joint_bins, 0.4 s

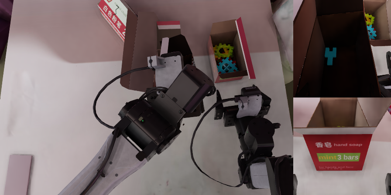R joints 6 109 19 71 -3 -1, 391 -180 55, 93 15 -33, 16 -99 0, 98. L joints -42 97 93 -56 -14 -47, 341 -19 229, 52 -14 -84, 9 -97 22, 65. Camera 160 -14 873, 25 10 -96, 4 -99 -10

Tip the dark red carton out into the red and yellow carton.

128 128 128 128 128 128 255 136 165 185 91 153 83 155
